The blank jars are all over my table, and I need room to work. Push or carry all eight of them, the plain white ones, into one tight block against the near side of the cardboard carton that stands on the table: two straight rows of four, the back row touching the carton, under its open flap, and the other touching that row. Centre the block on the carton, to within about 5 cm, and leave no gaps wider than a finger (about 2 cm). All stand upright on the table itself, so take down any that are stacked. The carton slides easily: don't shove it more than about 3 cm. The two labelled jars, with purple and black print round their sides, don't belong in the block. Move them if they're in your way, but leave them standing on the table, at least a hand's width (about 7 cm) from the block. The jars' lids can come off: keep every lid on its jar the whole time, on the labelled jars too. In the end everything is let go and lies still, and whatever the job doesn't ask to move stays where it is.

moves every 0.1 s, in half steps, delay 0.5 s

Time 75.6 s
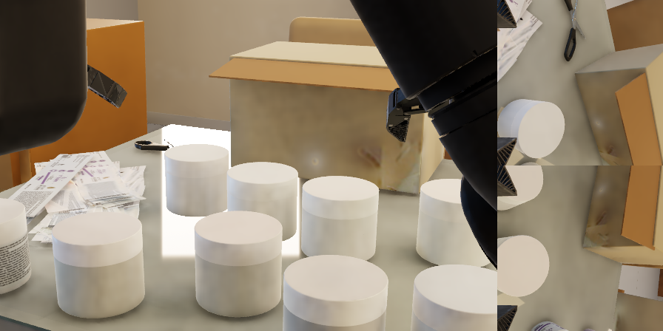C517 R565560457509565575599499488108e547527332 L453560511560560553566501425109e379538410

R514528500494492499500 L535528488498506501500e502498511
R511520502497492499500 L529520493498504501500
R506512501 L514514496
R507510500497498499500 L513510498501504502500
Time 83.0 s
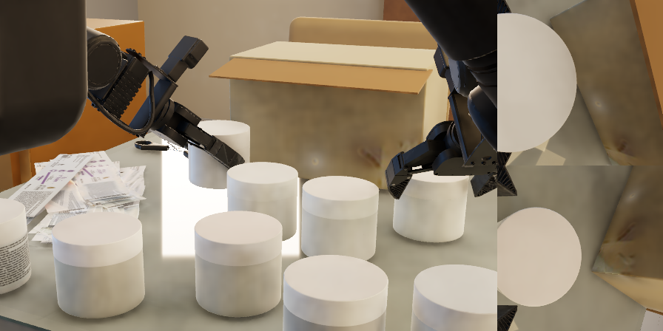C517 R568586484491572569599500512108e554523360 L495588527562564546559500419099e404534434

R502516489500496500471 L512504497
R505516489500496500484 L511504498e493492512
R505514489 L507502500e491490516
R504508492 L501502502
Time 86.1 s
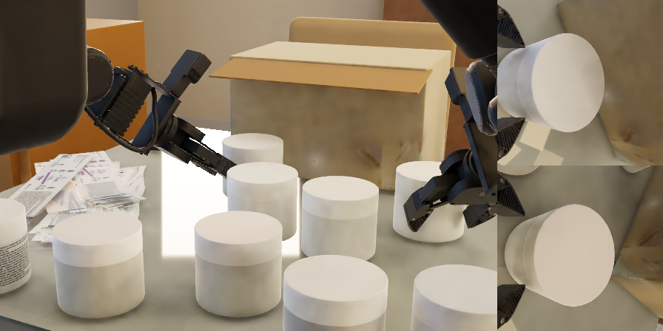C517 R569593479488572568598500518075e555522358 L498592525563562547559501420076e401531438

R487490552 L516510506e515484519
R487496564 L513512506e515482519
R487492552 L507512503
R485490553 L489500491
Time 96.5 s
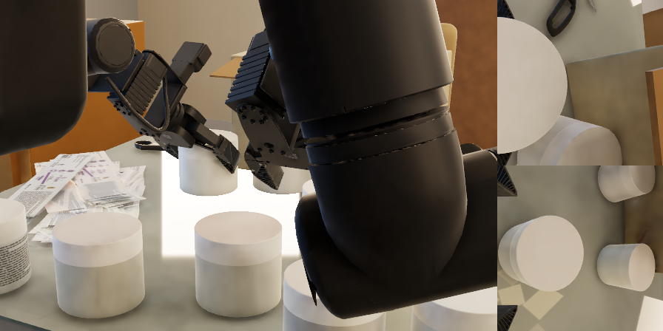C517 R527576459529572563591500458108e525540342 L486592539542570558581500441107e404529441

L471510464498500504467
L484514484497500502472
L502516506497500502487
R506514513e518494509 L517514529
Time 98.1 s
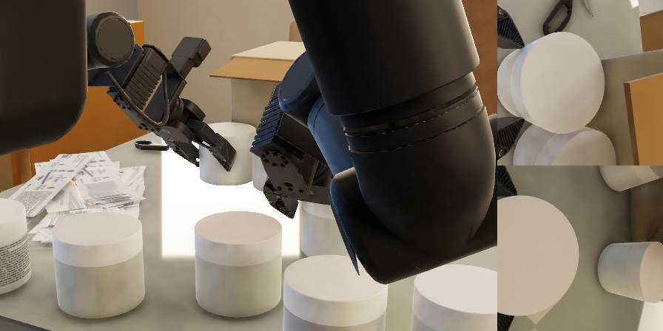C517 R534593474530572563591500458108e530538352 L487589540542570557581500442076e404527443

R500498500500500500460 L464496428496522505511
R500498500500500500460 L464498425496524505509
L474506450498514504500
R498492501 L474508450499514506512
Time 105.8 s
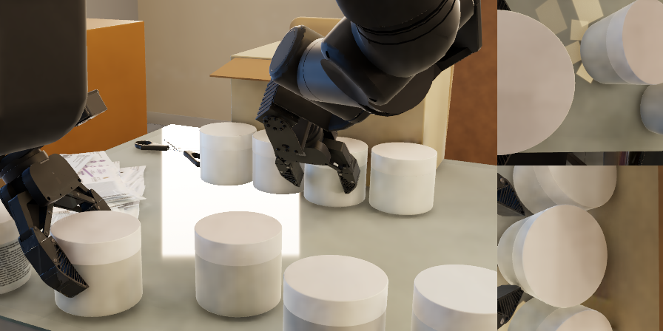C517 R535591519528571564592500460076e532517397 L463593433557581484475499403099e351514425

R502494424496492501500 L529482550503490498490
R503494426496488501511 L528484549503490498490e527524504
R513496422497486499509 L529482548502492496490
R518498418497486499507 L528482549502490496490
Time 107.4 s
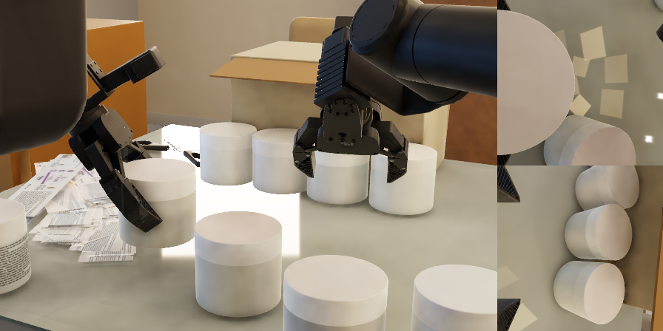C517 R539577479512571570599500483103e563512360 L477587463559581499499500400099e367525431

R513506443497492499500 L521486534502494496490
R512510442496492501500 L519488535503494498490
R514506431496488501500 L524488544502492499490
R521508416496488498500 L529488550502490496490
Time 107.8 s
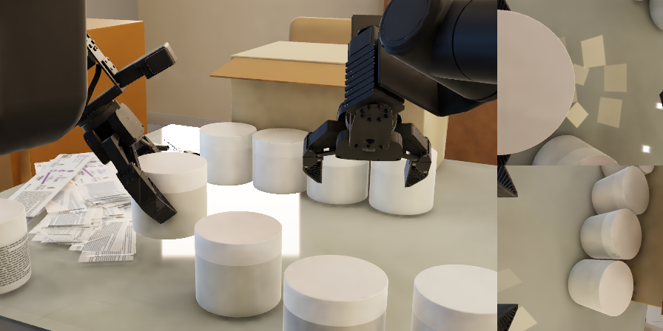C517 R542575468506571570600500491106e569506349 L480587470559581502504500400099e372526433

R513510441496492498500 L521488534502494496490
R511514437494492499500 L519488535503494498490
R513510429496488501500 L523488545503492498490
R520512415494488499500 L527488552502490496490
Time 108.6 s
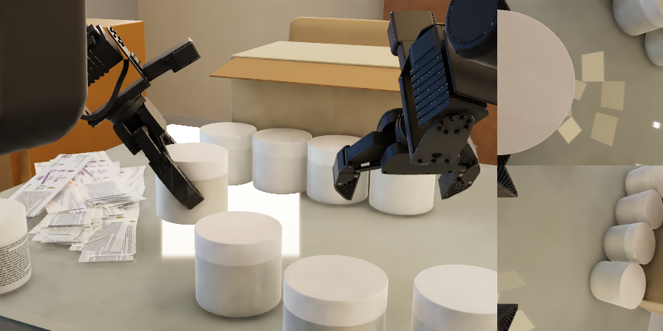C517 R547572444495570571600499508106e575486329 L487587484558581509516500401099e383529437

R513516436494492502500 L521488534502494496490
R515516437494494499500 L519488535502494496490
R519510427497490499500 L522490543501492497490
R522514411493488500500 L530488552503490498490
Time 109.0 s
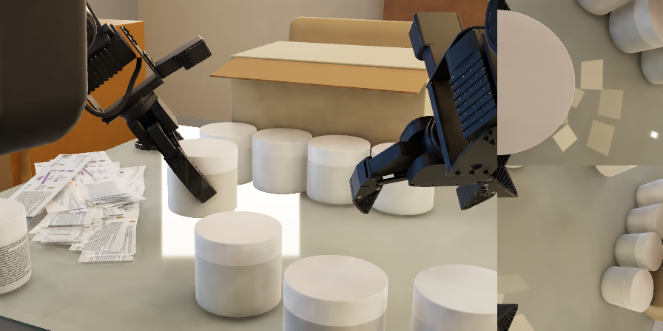C517 R550572433490570571599499515106e575475323 L490587491558581512521500402099e388529439

R519516435492494498500 L521486539503494498490
R518516437494494499500 L520488537502494496490
R517510428497488499500 L522492543502492496490
R527516410494488499500e495456503 L527490552502490496490
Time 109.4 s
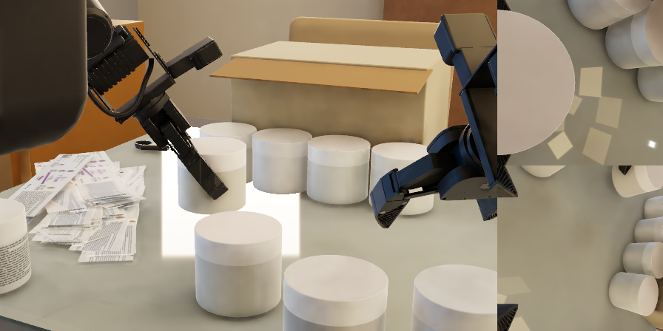C517 R552571422484570570597500523106e574465319 L493588497557581515526500403099e393529440

R520516436494494499500e498470508 L520486537503494498490
R518524437492494498500 L518486531503496498490
R515518440494492499500 L517490529502496496490
R521522438494494499500 L517490529502494496490
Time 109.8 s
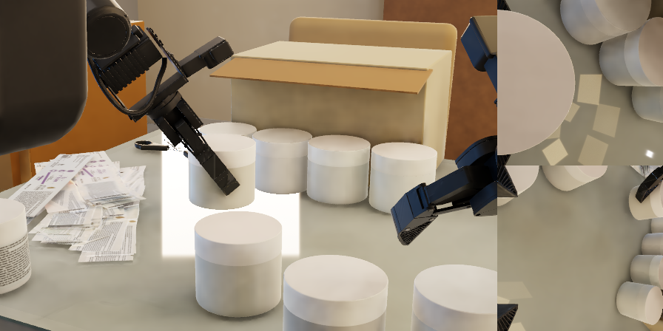C517 R554571410478570568595499531106e573457318 L497589504556581518531500405099e399528442

R515520447494494499500 L515488526503496498490
R515518454494496499500 L514486524503496498490
R512514468 L512486518
R510514472497498499500 L512486514
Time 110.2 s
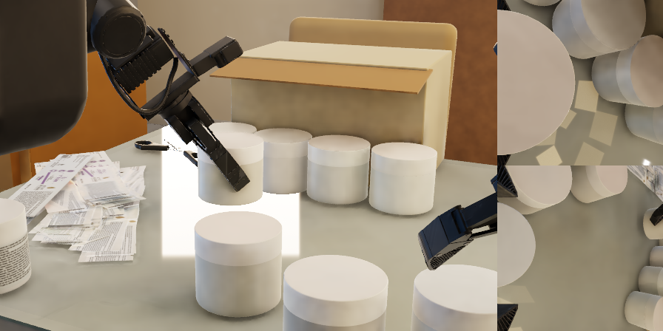C517 R556572401475570566593499536106e572452318 L499590508555581520534500406099e404527444

R508512473 L508484516
R509516470 L508484516
R506516472494498499500 L512486514
R507516474 L512488514502498496490
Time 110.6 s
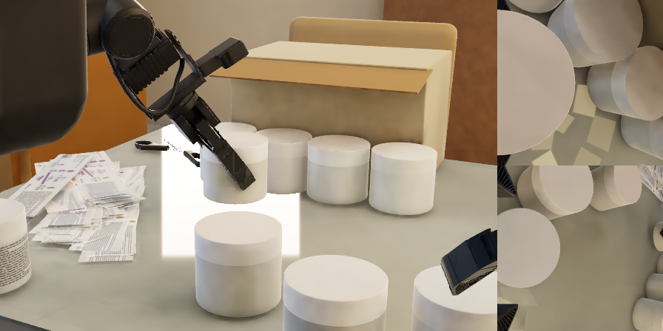C517 R558573395473571565592499539106e572452318 L500590511555581521536500407099e406526444

R509514474497498499500 L513486513
R506514477 L511486512e499490513
R505514482 L508486512e496490512
R504510488 L503486512
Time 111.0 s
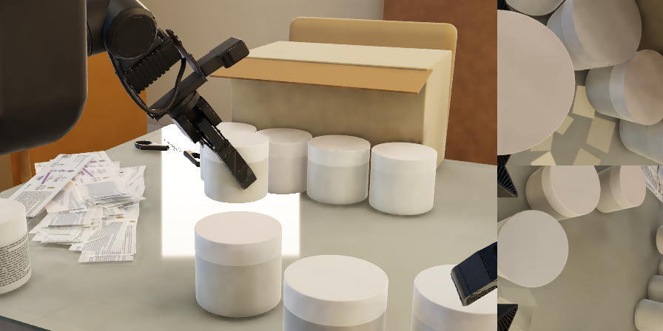C517 R558574392472571565591499541106e572452318 L500590512554581522537500407099e407526445

R504508488 L502488511
R504508488 L504486509
R504508488 L504486509
R504506492 L504488507
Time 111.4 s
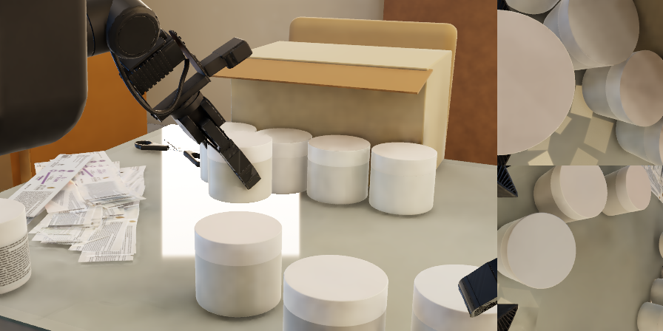C517 R559575390471571565591499542106e572453318 L502590513555580522537499407099e408525446

R501504494 L503492505
R502504496 L501496504
hold
hold
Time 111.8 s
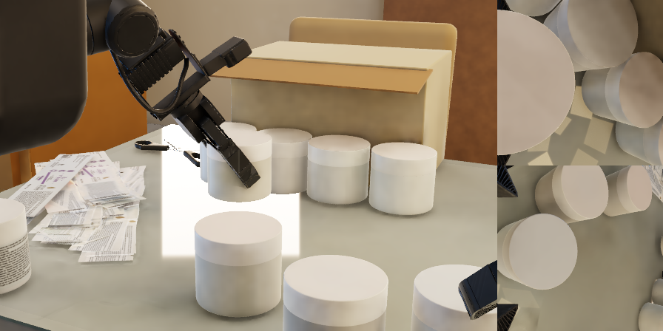C517 R559575389471571564591499542106e572453318 L502589513555580523537500407099e407525446

hold
hold
R492514510 L514520500
R486528522 L527538501
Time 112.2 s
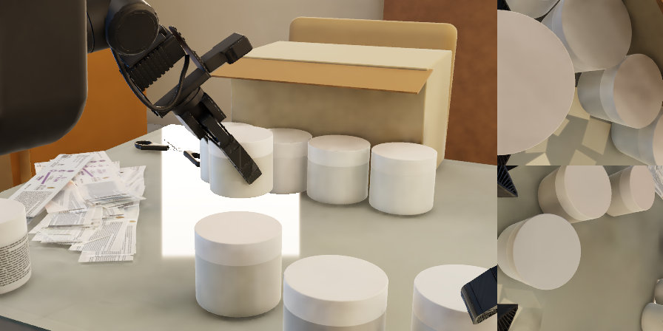C517 R560576389471572564591499542106e572453318 L502589514556580523537501407099e408525446

R478540539 L531536496
R478548546 L526522499
R476544547 L521512506
R481542547 L516508502500500500514
R484540544 L508506497500500500509
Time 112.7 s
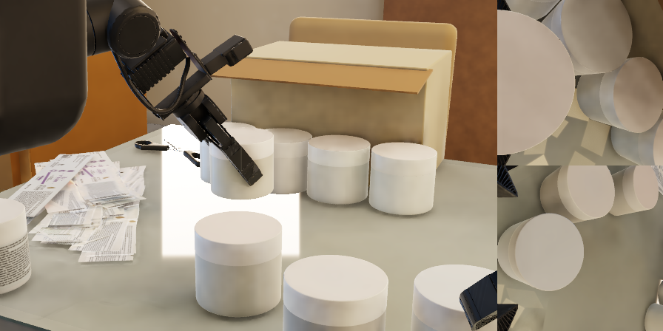C517 R558579390471572563591500541106e573456318 L504592515556580524538501408099e410525446

R488532539 L496496493501500502508e485494510
R491526533 L482494488499500503505e472496509
R496514522502500499460 L463482484
R499504513502500499460 L454474475
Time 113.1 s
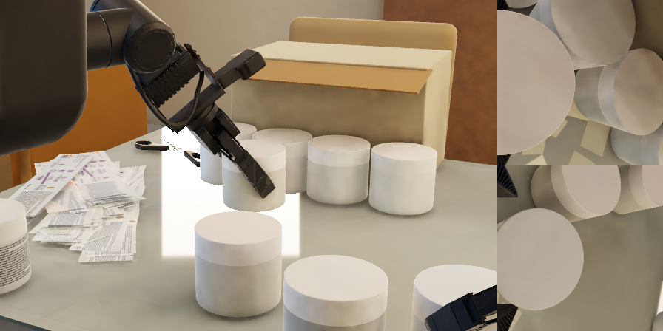C517 R553590398471572563591500542106e574468318 L508595516556579523538500407101e413524447

R502496506500500500460 L449466471
R501494504500500500460 L449460471
R501494504500498500460 L466474477
R500474507502498499460 L476478471
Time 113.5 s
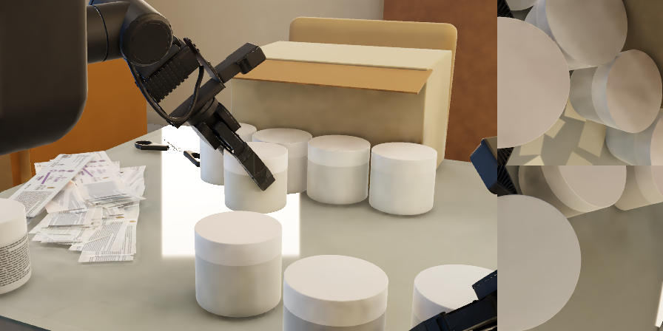C517 R551595403471572563591500541101e574475319 L505590514556579524538501407108e408523447

R499452510 L478474457
R500428522 L484478451499500498500
R504420531 L489492447
R504416535 L490502442
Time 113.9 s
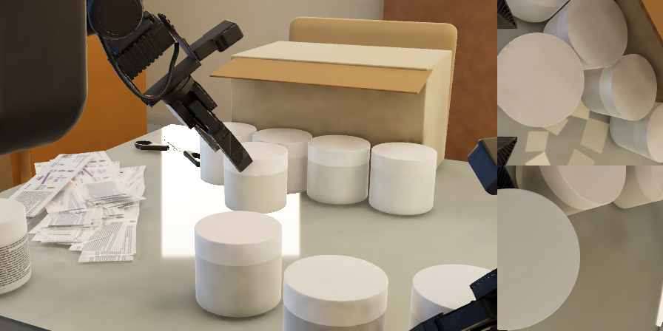C517 R551595403471573562591500542098e574473319 L497581510556579524538501407108e400525446

R501444526 L493504461
R501460545504500499490 L494504451499500498500
R502466564 L490506432
R501460567507500500490 L495510436
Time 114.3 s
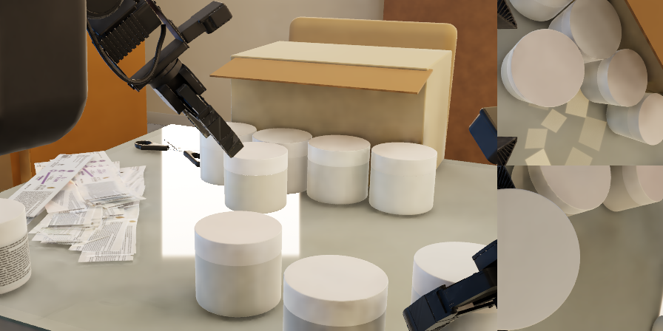C517 R552583404471573562591500542098e574466318 L495576502557578525538501408108e396527443

R498476569507500500490 L496508447
R498494573 L493506450499498498500e483512475
R500494589 L495506438e482514469
R503488573 L490510456
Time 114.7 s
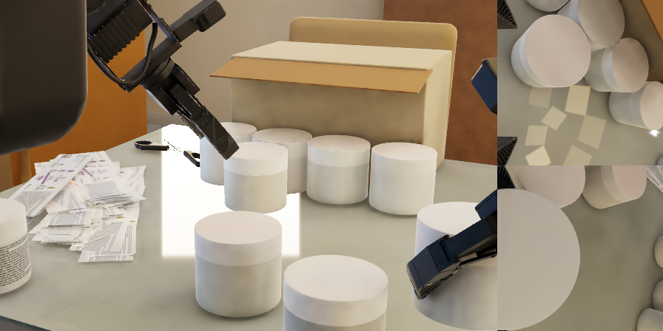C517 R553577412472573562591500541098e574463319 L494575493558577525538502408108e394531437

R499490570506502501490 L493508457
R497496579 L494506448
R493494591 L495506438499500498500
R497488572507500500490 L495508453
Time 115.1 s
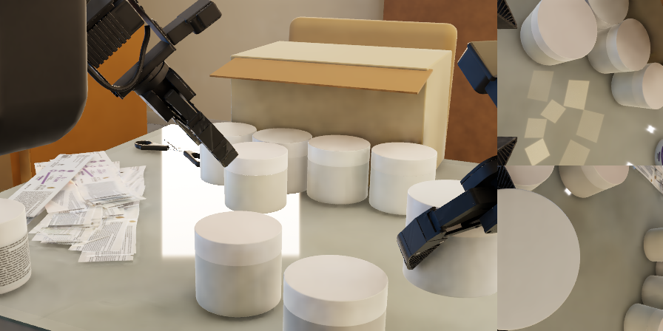C517 R553578422472574562591500541098e575469321 L494574485559576526539501408108e392534432

R496488570506502498490 L493510454
R493494577 L493506450e486506476
R486490591507502500490 L495504438497500499500e483508471
R493486572507500500490 L491508458
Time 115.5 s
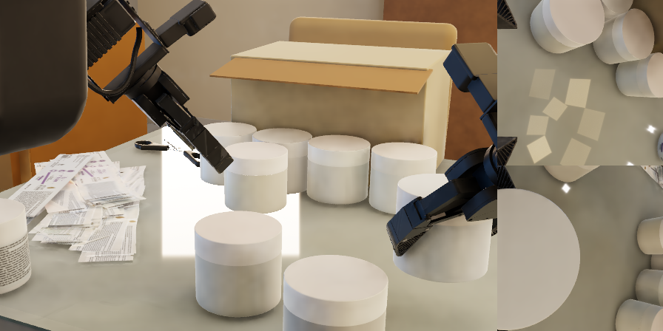C517 R552580434472574562592501540098e575480325 L493573477559576527540502408108e390536427

R491490569e487550535 L492510455
R487494578504502499490e482558546 L493508450500500500500
R477492588507504503490 L495508438
R486488565 L496510450
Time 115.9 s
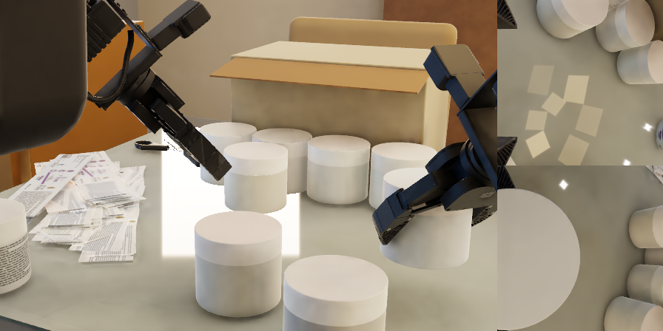C517 R550582448473573563592501539098e574492332 L492572467560575527540501408108e388538421

R488488565 L496510450497502499500e482500481
R483496572 L493508447e476498478
R469494583 L491512439
R478488565 L494510451498500501500
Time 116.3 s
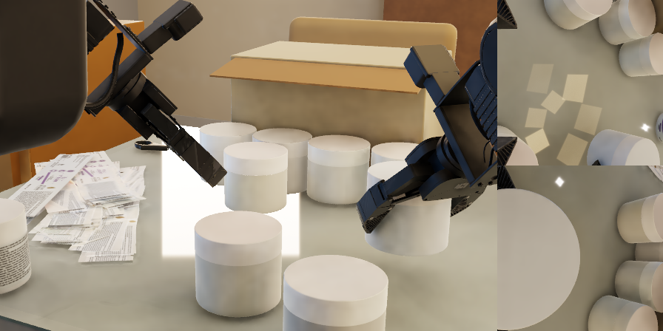C517 R547584458474573563593501538098e571501340 L491572460561574529541502409108e386539416

R479490562504502499490 L496512450
R476494569 L495512443497500499500e473496477
R464494579 L495512436e468492478
R475488563 L491516453
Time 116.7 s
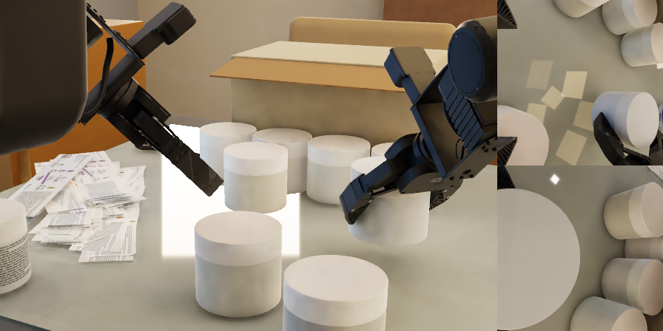C517 R543586470474573563593500537098e568508349 L491572452562573529541501409108e383539411

R477488559 L494516456498502501500
R477492559503502501490 L494516458
R470490559 L494518456498502501500
R476488550 L496516465e477492498
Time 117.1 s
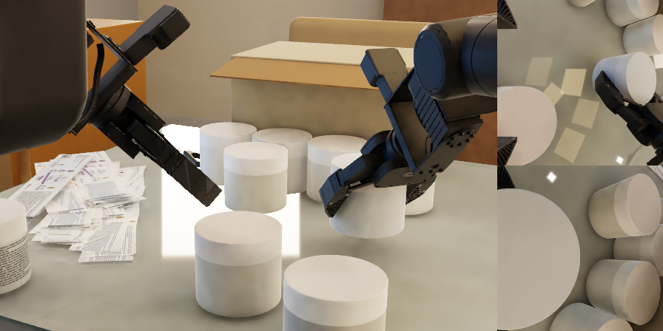C517 R537588482475573564593500537098e563513361 L490573443562572530542501409108e379539406

R485488542 L493516468e479492502
R491486530 L494514477
R493486526 L495512482
R493486526 L495512482
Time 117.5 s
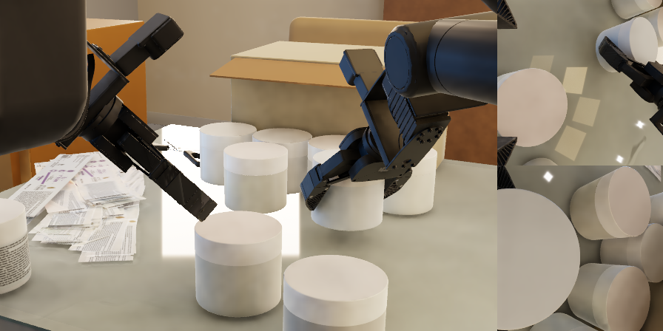C517 R533589490475573563593501536098e559515369 L490574438563572530542501409108e376538404

R491486526 L495512482
R491486526e487506513 L495510482
R492486524 L496510483e486494504
R491486526506502501490 L496512483498502501500e486492507
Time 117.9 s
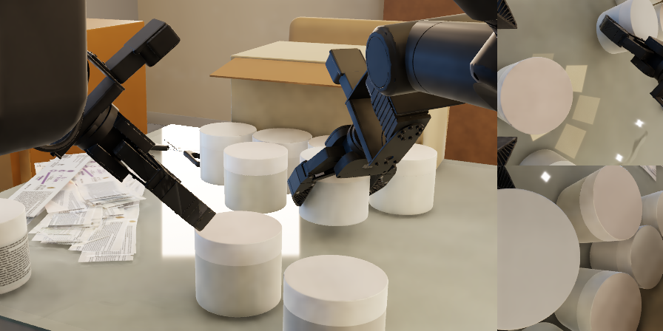C517 R530590494475573564593501536098e555516374 L490574435563572530542501409108e374537404

R493488522 L496512486
R497486517 L496512486
R498484516 L496510486
R502484513 L495510489
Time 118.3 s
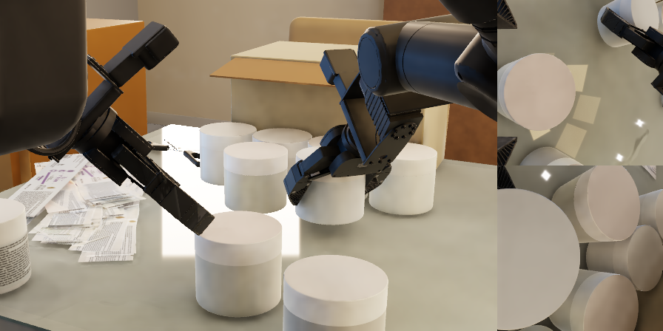C517 R529590497475573564593500536098e553517376 L489575433563572530542501409108e373537404

R500482514 L495510489
R500482514 L496508491
R500482514 L496508491
R501484512 L497506492
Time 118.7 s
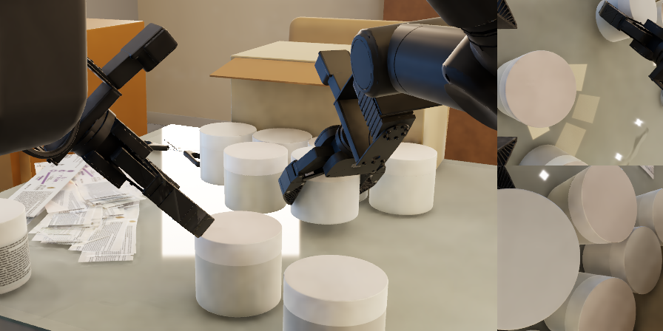C517 R528591498476573564594500535098e552518377 L489575432563571530542501409108e372536405

R500490507 L498504494
R499494503 L499504496
R498496501
hold
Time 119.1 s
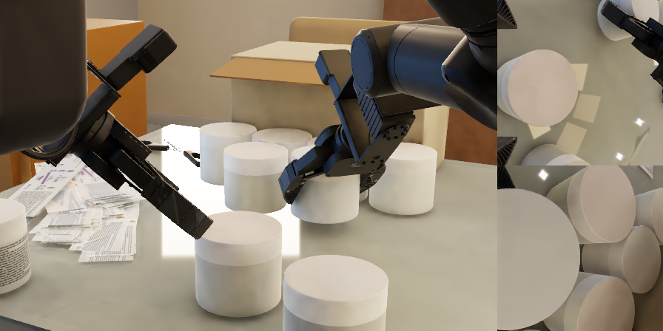C517 R528589499476572565594500535098e552518377 L489576432563572529541501409108e372536404

hold
hold
R498510508 L511512505
R495520518 L523526509
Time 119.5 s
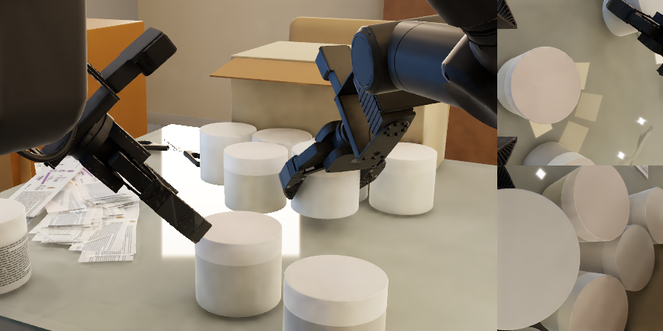C517 R528588500476572565594500535098e552517377 L489576431563572529541501409108e372536404

R491528523 L537542512
R489528524 L544550516
R493524522 L541546514
R492518520 L536542514
R491514518 L536540514
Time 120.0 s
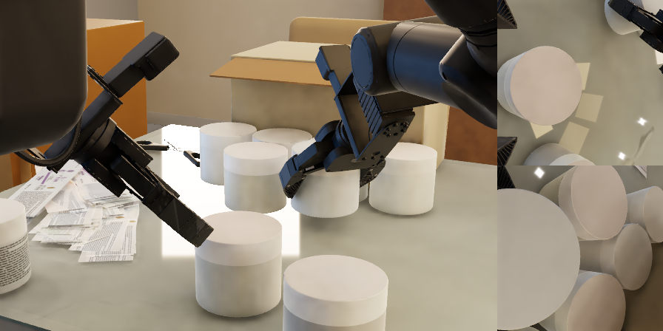C517 R527590502476571566594499535098e550518380 L492580432563572529541501409108e374537405

R494508509497500499514 L531536513
R497506502497500499510 L527528511
R504494485498500501509 L516514506502500499460
R510490464497500499505 L509504503502500499460
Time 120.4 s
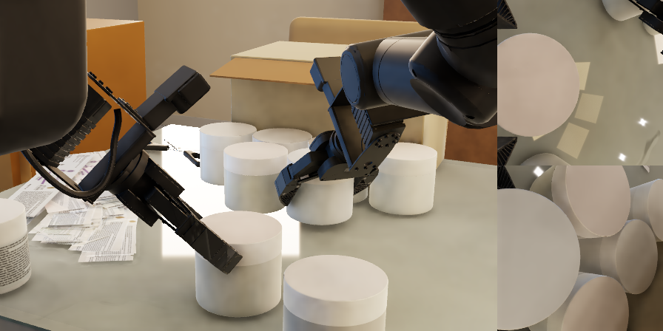C517 R526594507476571566594499535098e546518384 L499590435563572529541501409108e380539408

R519482446 L504498499499500498460
R518474437 L501498502500500500460
R519472439 L501496502500500500460
R513480433 L498486504500500500460
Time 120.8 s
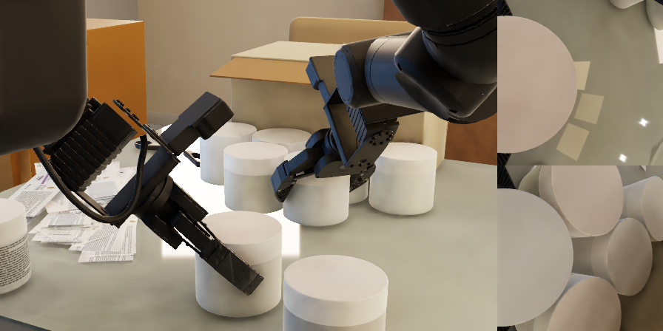C517 R525591508475571567594499535107e548517383 L503595437563572529541501409101e383540409

R508484425 L494476509
R507490421 L496466515
R506496419 L487464535
R501502415496498501500 L476468547
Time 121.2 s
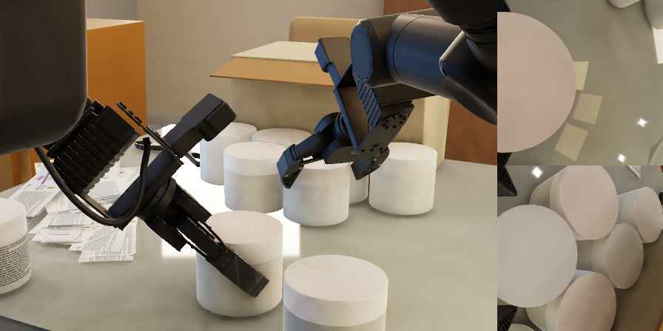C517 R529584500476571567594499535108e554516376 L503595437563572529541501409099e383540409

R499508412494496499500 L470470559
R500508413 L470472563
R498506415 L469474569
R498506415 L465476574503500498490
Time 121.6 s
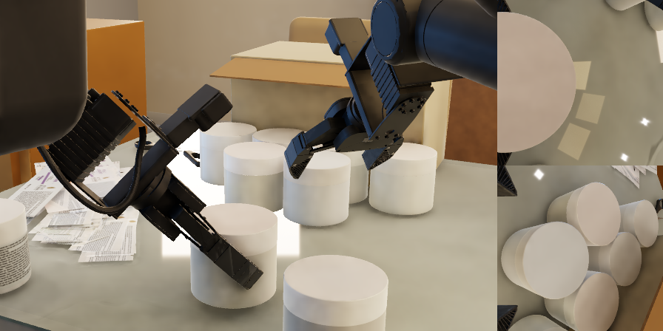C517 R530577487476570567594499535108e561514364 L501591438562573528541500409099e382539411

R499512441e505494453 L481478551
R499514441496498501500e505492453 L484480552e486490512
R496512426 L481482558e485486517
R499512412494498502500 L468482579
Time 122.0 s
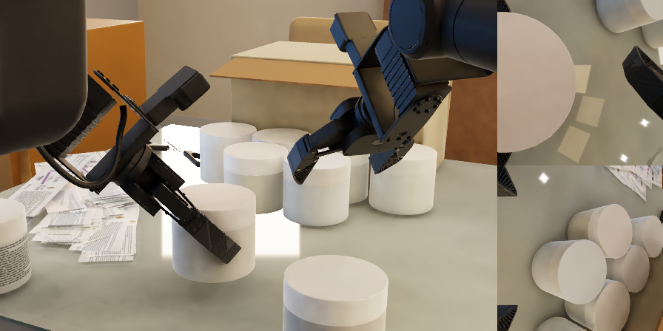C517 R530575473475571566593498536108e565512352 L493588449562573528541500409099e377536415

R498514439493498500500 L482484555
R500516440494500499500 L488484554502500496490
R497512427 L486486562
R499516412493498500500 L476484586
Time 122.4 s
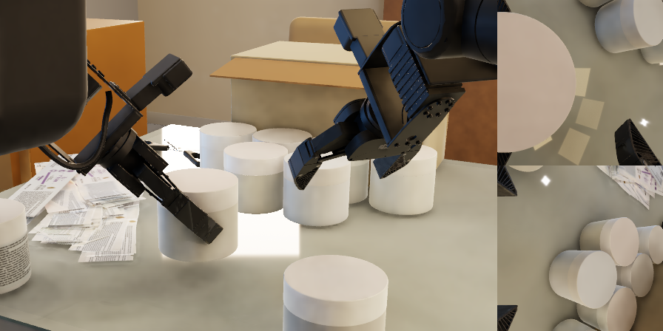C517 R529573460474570566593499537108e568507340 L487586460563573527540500408099e372533420

R499516438493498500500 L488482558
R499516438494498499500 L492486556
R497512427 L492488563501502497490
R499516409493498500500 L485488585
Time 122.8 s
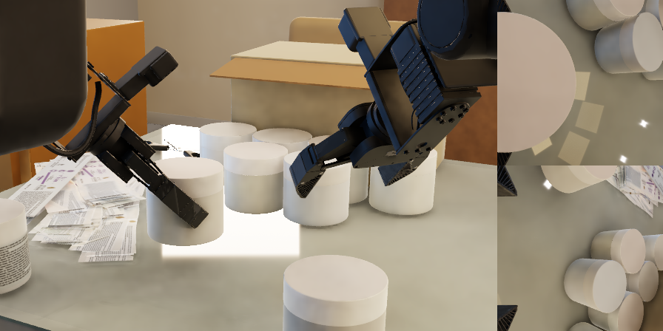C517 R529572451474570567593499538108e570500332 L484586469563573527539500408099e369530424

R500518435493498500500 L492484560
R499522433492500498500 L496486558
R498516425 L498488566
R498518407493498500500 L493488587
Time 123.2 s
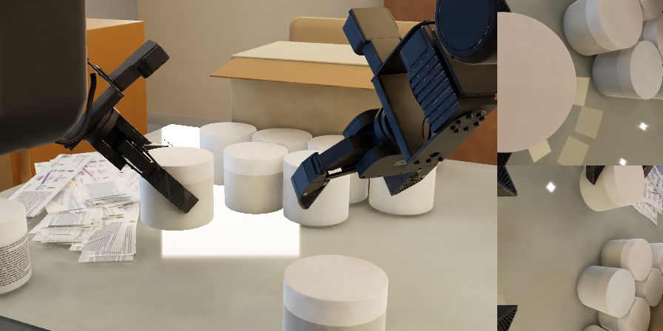C517 R529571438473570566592499539108e573488325 L480586482563573526539499408099e368526429

R499520431493498500500 L497488557
R500522432493498500500 L501488555503502498490
R499516423 L506490566
R501520408492498498500 L501486588e532496529
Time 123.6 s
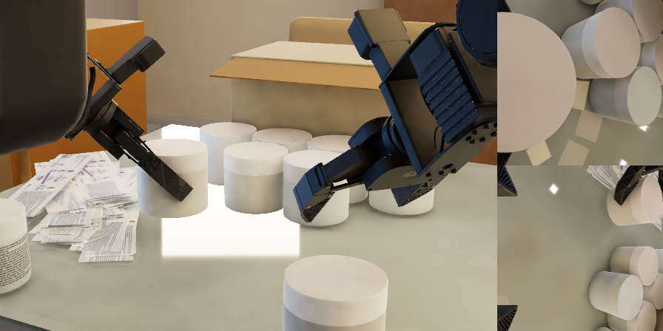C517 R529570429473570566592498539108e575477322 L478586492563573526539499408099e369524434

R500520432492500498500 L506484556e526500517
R500522440493500500500 L512486547
R499520438 L513490552
R504526435493500500500 L510490558
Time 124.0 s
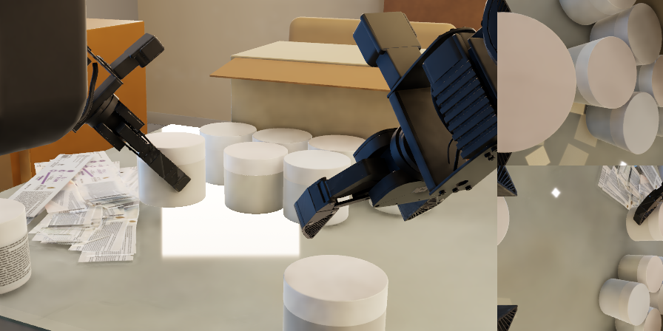C517 R528570418472569566591498540108e575465322 L476586503563573526538500408099e372522439

R507524445494500499500 L509490547
R507520452494500499500 L510488537
R504518463494500499500e502492511 L509488525
R506518469494500499500 L512490521
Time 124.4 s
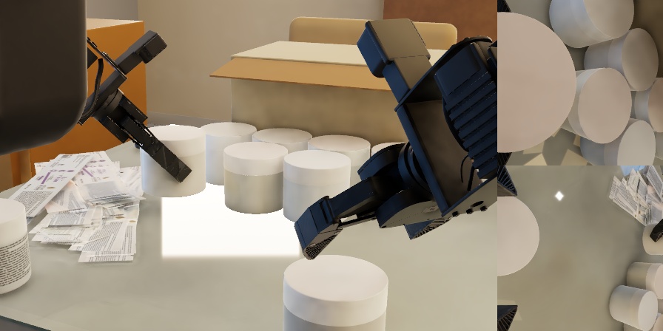C517 R527571407471570565591499541108e575458323 L476587514563573526538500408099e376521443

R504518471494500499500 L512494518
R506518469493500497500 L511494519
R504518471 L509492518
R504518471 L511492519
